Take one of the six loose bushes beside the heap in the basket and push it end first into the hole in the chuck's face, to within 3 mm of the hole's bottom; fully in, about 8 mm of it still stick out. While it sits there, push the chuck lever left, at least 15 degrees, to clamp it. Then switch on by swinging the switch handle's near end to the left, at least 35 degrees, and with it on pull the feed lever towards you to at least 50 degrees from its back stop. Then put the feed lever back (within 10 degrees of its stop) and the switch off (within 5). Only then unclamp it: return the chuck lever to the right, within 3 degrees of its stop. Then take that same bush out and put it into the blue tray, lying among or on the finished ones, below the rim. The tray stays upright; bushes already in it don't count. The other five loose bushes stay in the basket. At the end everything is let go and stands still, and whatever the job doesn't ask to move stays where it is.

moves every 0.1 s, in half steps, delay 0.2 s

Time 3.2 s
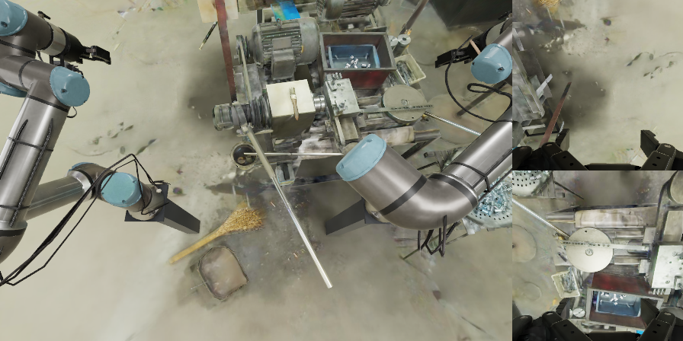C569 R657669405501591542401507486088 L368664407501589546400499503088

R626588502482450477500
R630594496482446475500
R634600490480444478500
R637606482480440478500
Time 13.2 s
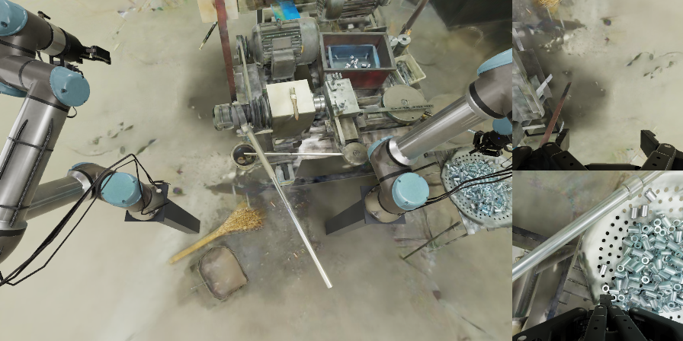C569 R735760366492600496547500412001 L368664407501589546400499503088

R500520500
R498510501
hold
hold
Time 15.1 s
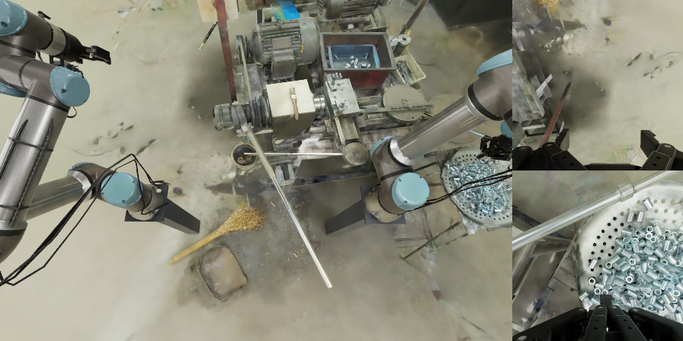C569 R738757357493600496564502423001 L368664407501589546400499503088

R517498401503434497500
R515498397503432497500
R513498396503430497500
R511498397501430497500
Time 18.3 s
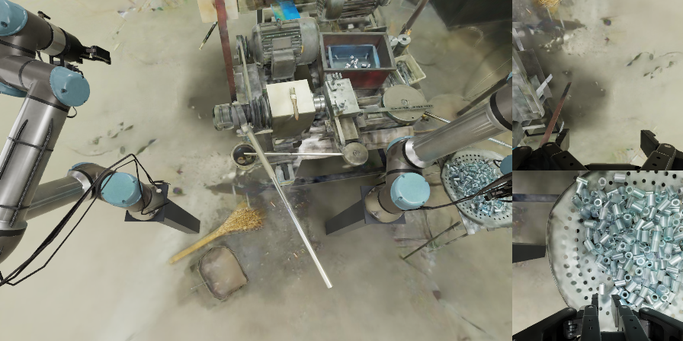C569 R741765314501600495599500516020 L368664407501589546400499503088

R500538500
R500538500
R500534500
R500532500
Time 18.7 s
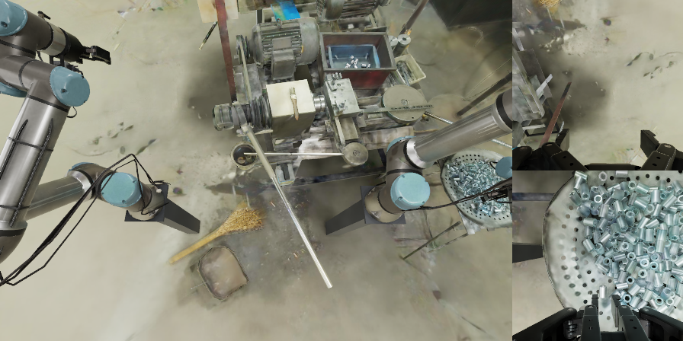C569 R741769314501600495599500516020 L368664407501589546400499503088

R500530500
R497526499
R497524499
R497522499
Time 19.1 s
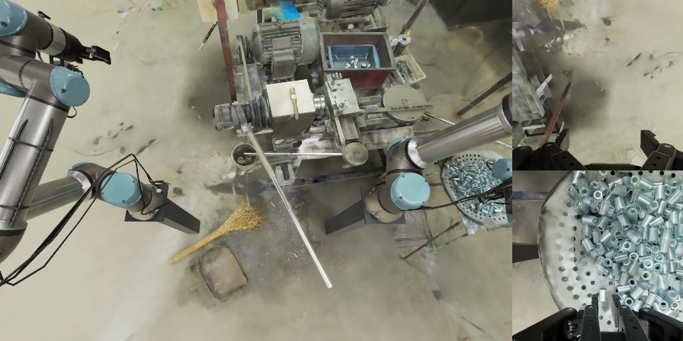C569 R741773314501600495599500516020 L368664407501589546400499503088

R500520500
R500518500
R500516500
R500516500
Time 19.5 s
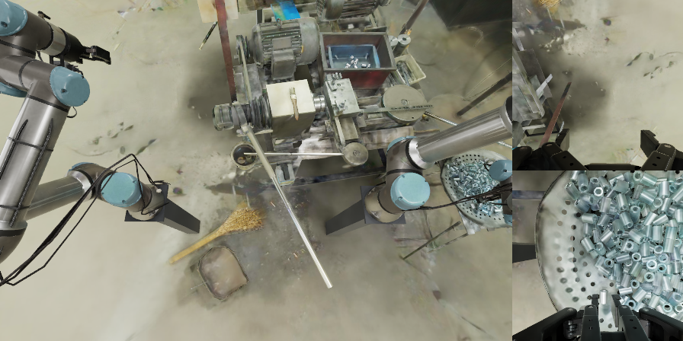C569 R740776314501600495599500516020 L368664407501589546400499503088

R498514501
R498512501
R498512501
R498510501
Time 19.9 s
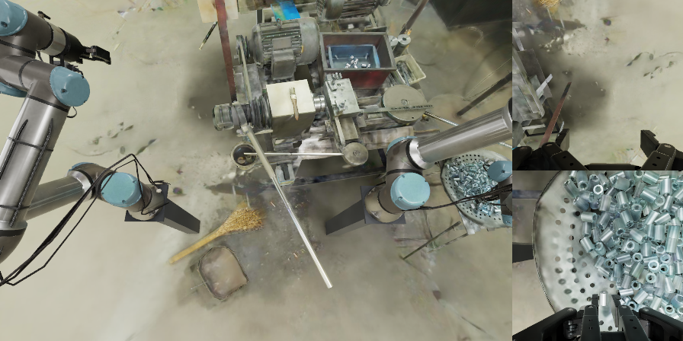C569 R741777314501600495599500516020 L368664407501589546400499503088

R500510500
R500510500
R500510500
R500510500
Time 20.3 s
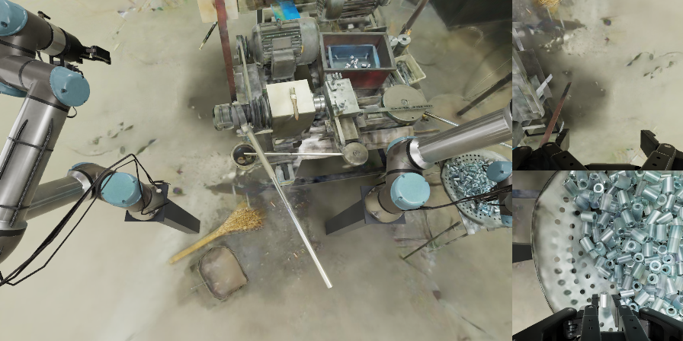C569 R741778314501600495599500516020 L368664407501589546400499503088

R500510500
R498512501
R498512501
R498510501
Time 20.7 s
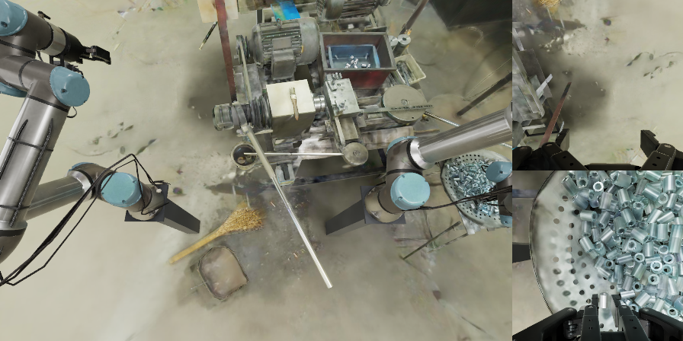C569 R741779314501600495599500516020 L368664407501589546400499503088

R498508501
R500506500
hold
hold
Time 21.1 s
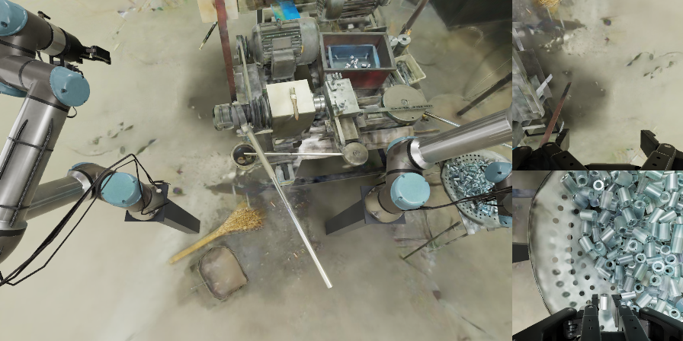C569 R741780314501600495599500516020 L368664407501589546400499503088

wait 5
R500506500
R500512500
R500516500
R500518500
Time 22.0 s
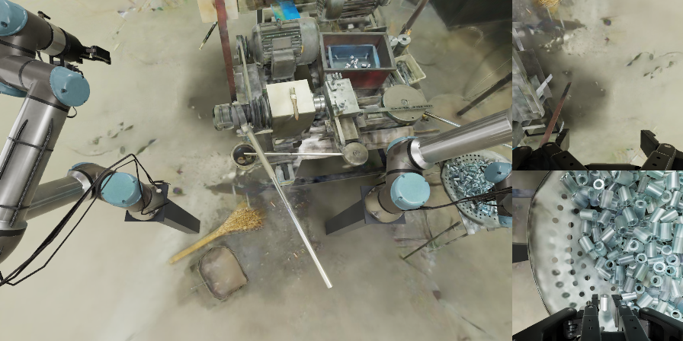C569 R741781314501600495599500516020 L368664407501589546400499503088

R498520501
R498520501
R498518501
R498518501
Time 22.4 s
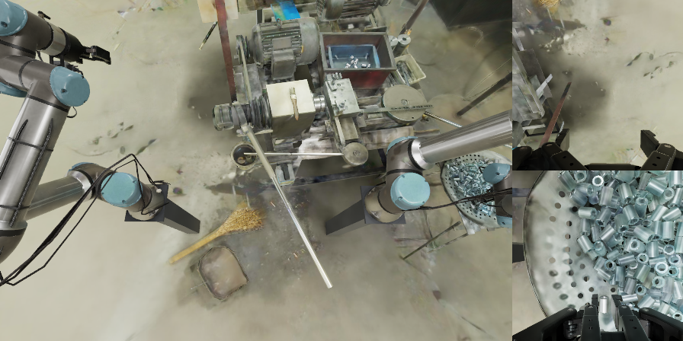C569 R741783314501600495599500516020 L368664407501589546400499503088

R498516501
R498514501
R498512501
R496512501
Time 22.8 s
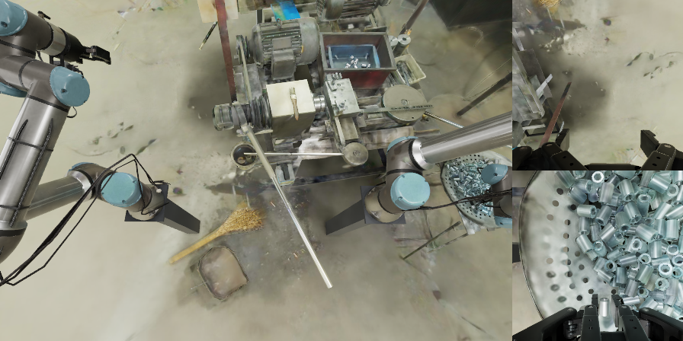C569 R741785314501600495599500516020 L368664407501589546400499503088

R496510501
R496510501
R498510501
R498510501
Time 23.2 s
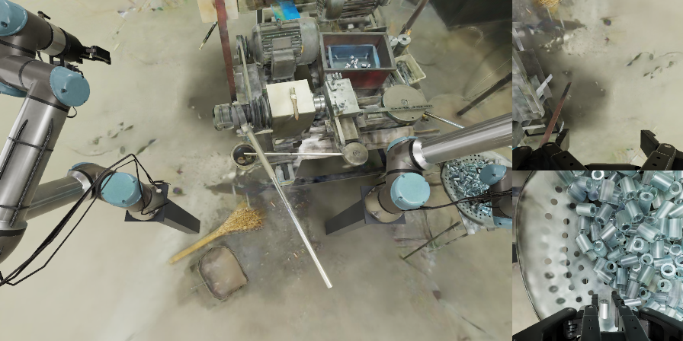C569 R741786314501600495599500516020 L368664407501589546400499503088

R498510501
R498508501
R498508501
R498508501
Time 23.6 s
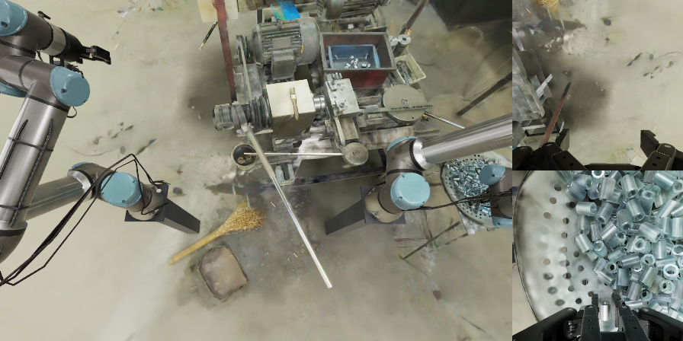C569 R741787314501600495599500516020 L368664407501589546400499503088

R498508501
R498510501
R498508501
R498506501
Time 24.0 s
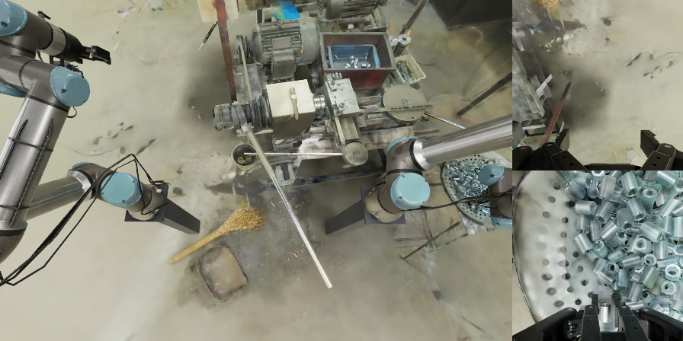C569 R741788314501600495599500516020 L368664407501589546400499503088

R498504501
hold
hold
hold
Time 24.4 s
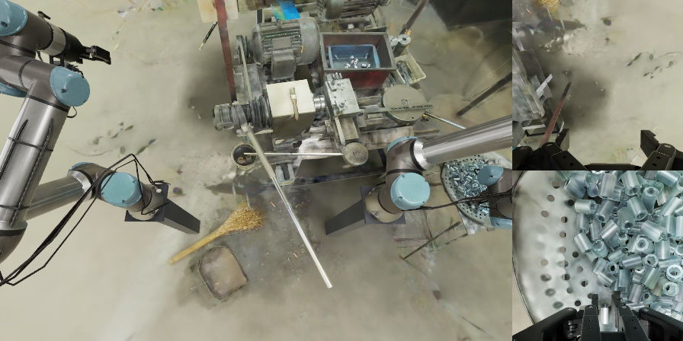C569 R741789314501600495599500516020 L368664407501589546400499503088

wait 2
R498500501500500500481
R500498500500500500481
R500498500500500500481
hold
R500498500500500500486
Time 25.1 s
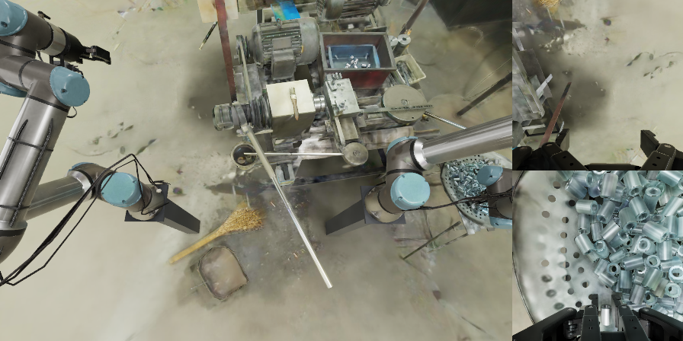C569 R740789314501600495599500516017 L368664407501589546400499503088

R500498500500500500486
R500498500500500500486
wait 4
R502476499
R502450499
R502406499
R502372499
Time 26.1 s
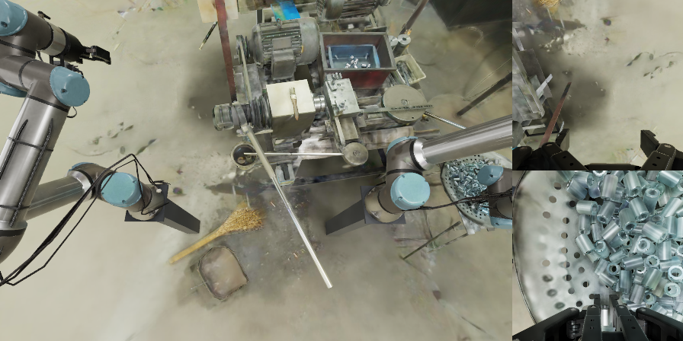C569 R740788314501600495599500516014 L368664407501589546400499503088

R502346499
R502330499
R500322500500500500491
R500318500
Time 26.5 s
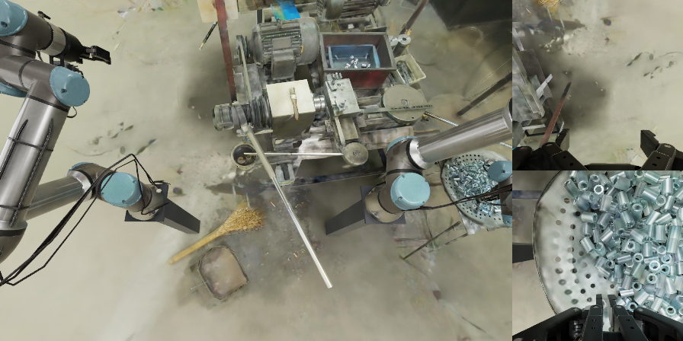C569 R740775314501600495599500516007 L368664407501589546400499503088

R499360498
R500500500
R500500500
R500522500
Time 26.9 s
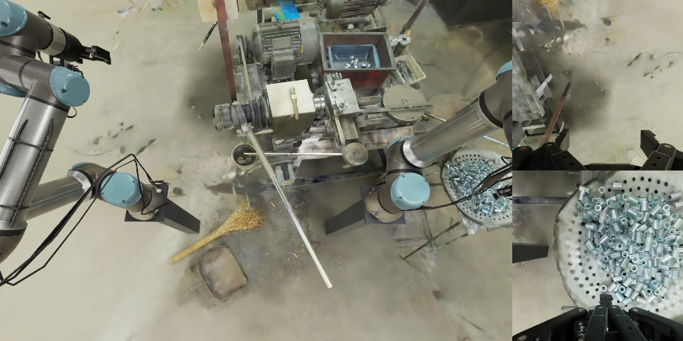C569 R741755314501600495599500516001 L368664407501589546400499503088

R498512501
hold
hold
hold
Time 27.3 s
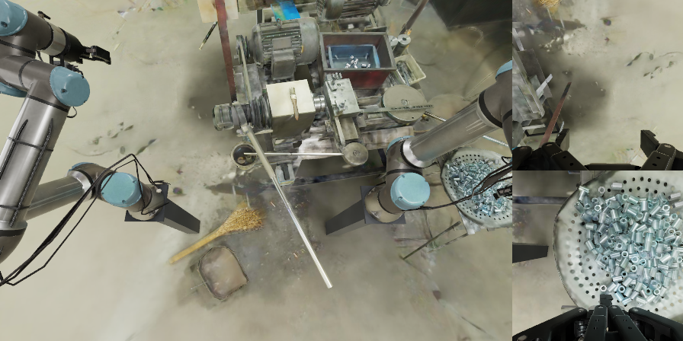C569 R741757314501600495599500516001 L368664407501589546400499503088

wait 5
R501500504500504500500
R504502511502510499500
R505504519502518499500
R508504527504524499500
R510506537504532499500
R511508543504538500500
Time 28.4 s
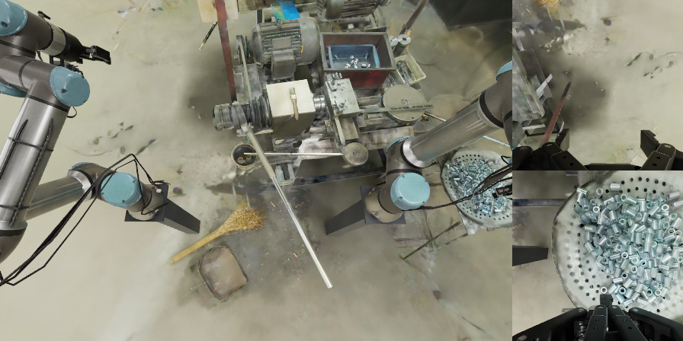C569 R741757315500600496599500512001 L368664407501589546400499503088

R512510551504546500500
R512512558506550500500
R512514564507556502500
R513514570507560502500
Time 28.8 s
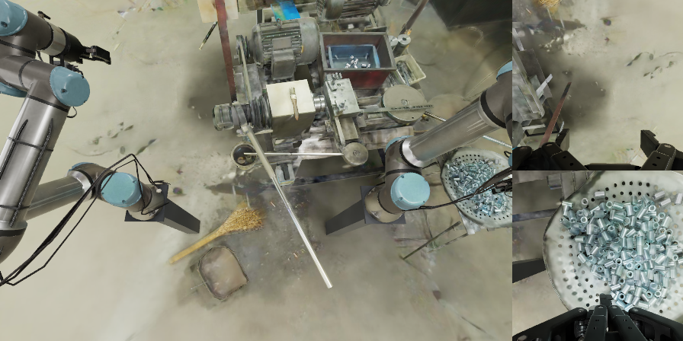C569 R742758320500600497600500497001 L368664407501589546400499503088

R512516575507564502500
R510516580506568504500
R507518583506570504500
R506518586507572506500
